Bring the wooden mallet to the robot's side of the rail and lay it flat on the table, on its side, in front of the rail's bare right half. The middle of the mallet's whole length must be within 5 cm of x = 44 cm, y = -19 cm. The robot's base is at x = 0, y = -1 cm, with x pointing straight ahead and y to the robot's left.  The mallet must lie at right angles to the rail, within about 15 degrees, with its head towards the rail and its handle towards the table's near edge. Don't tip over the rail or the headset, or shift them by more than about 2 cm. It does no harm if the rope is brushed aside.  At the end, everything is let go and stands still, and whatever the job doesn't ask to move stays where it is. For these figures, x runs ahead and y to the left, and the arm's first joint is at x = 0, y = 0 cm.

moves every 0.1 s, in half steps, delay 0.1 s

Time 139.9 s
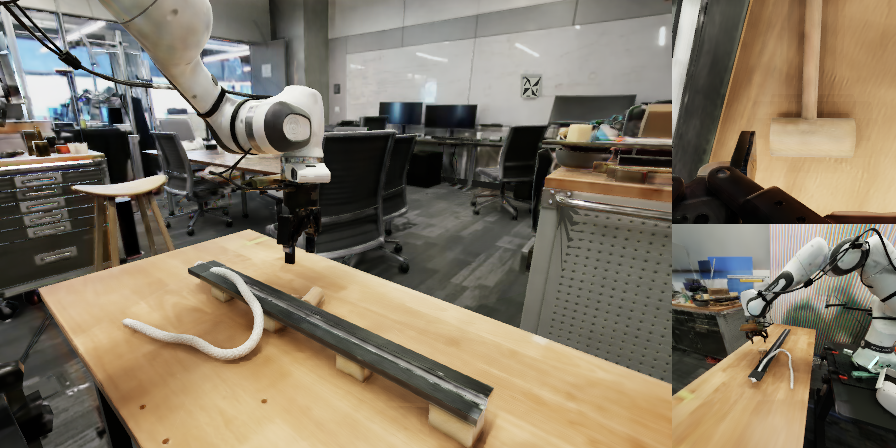C518 R482582428497599490540511591083e422462347

hold
hold
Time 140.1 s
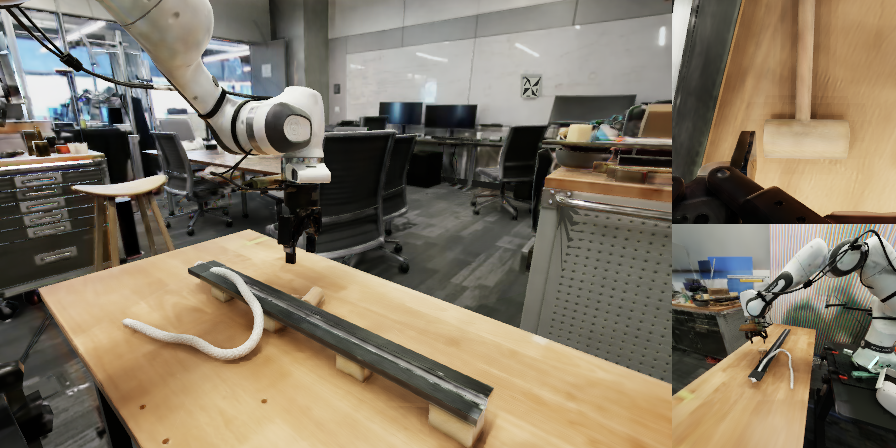C518 R482582429497599490540510591083e422463348

R500498496
R500498494
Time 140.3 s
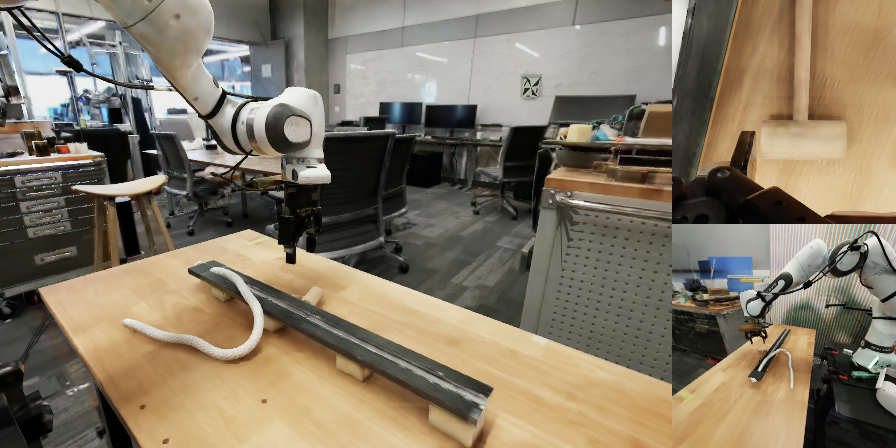C518 R483582429497599490540510591083e422463348

R498498494
R498498496
R497498497
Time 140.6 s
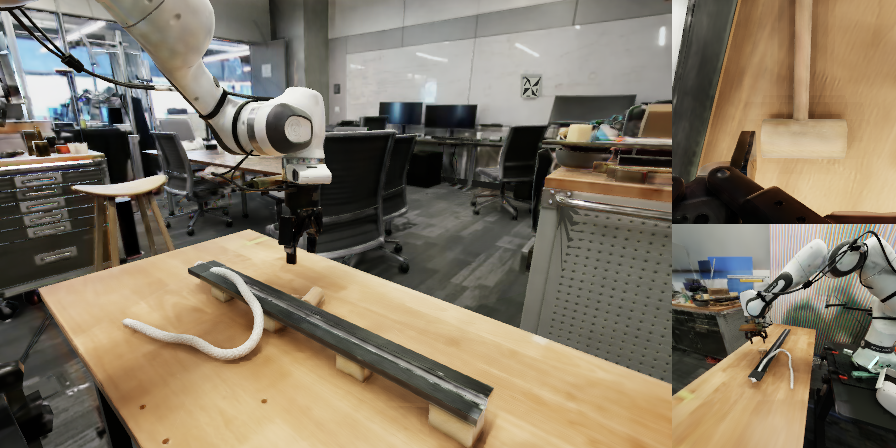C518 R483582429497599490540510591083e422463348

R497498497
R497498497
R498498496
R498498494
R498498494
R498498494
R498498494
R498498496
R498496496
R498496496
R499496498
R498506494498498501460
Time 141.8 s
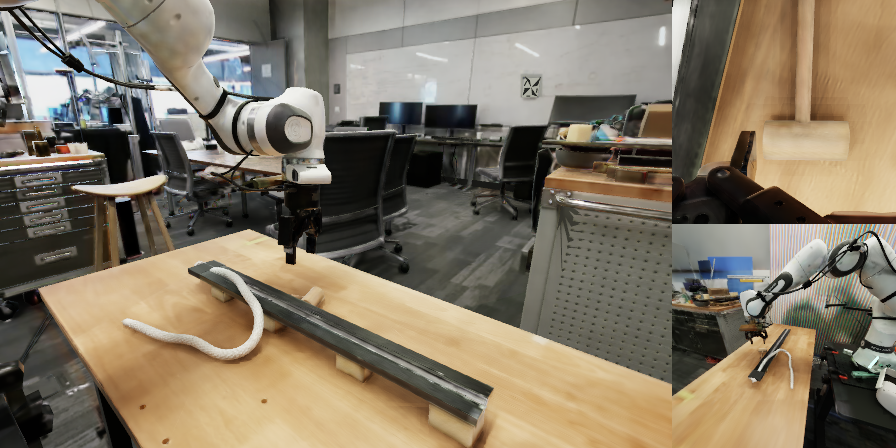C518 R482582429496599490540511591083e422463348

R493516490498498501460
R491536484498498501460
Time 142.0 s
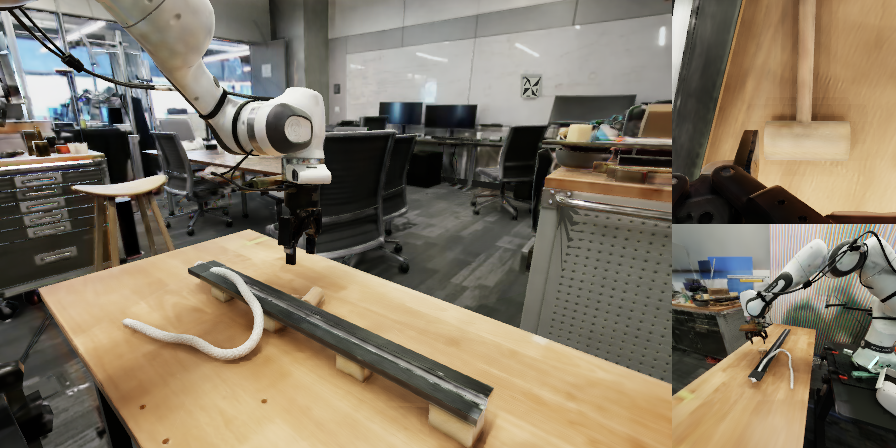C518 R482582428496599490540511591076e422463348

R488554481498498501462
R489568483498498501472
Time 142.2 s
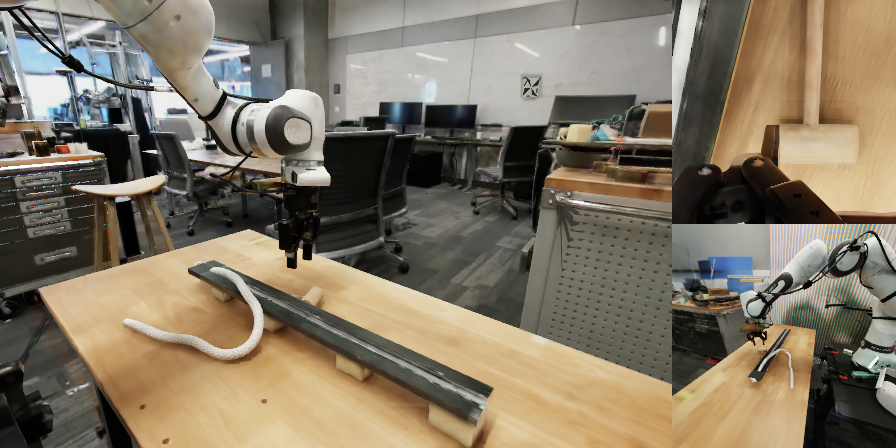C518 R481584427495599488540513591056e422463348

R493576488502498499481
R499562498504498498491
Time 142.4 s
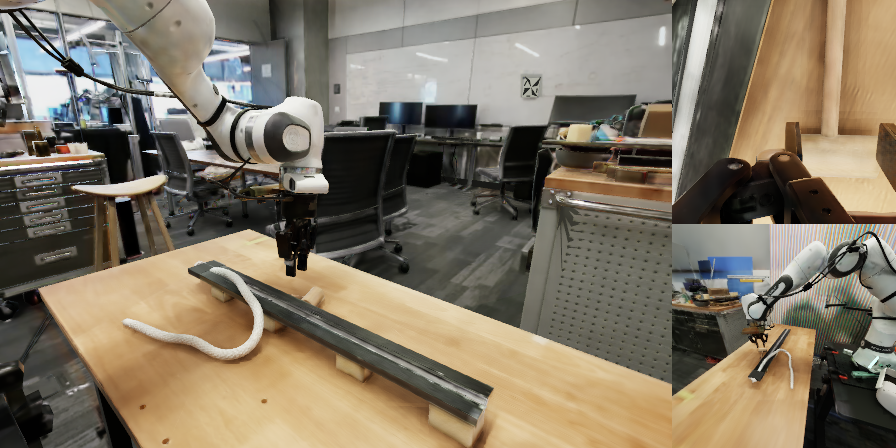C518 R480588424494599486540515591036e423464348

R502558504
R505550507
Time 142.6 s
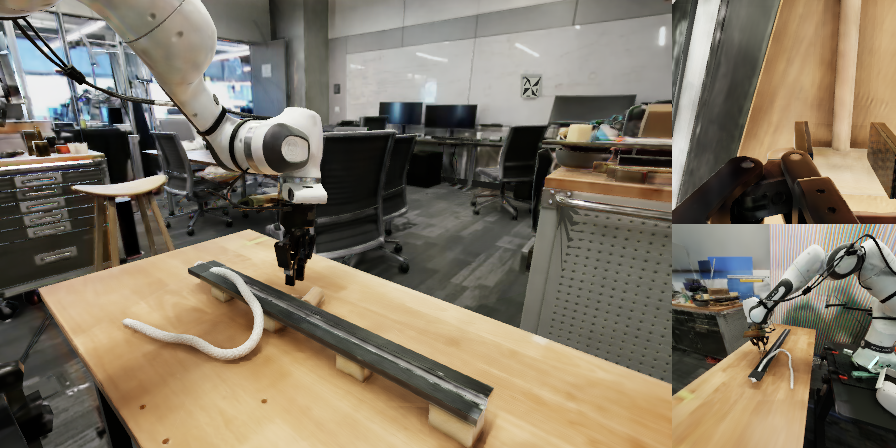C518 R479591423494599486540515591032e423465348

R506548508506498498500
R507544510506498498500
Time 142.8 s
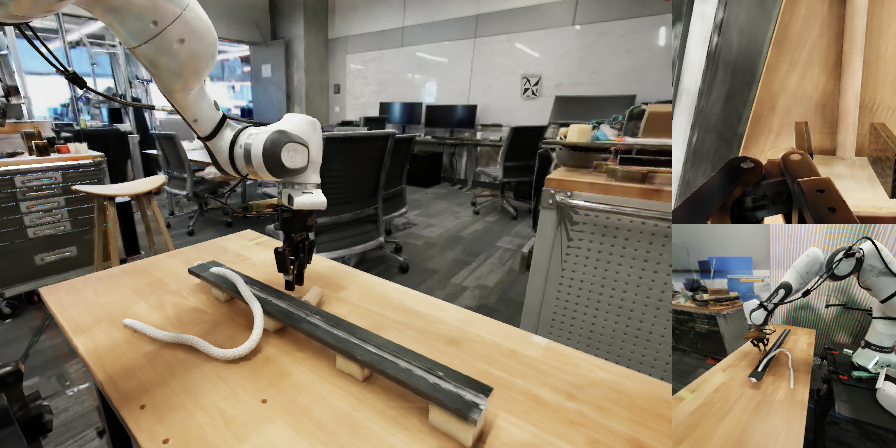C518 R479595423494599486540516590032e423467349

R507540510506498498500
R507538512507498497500
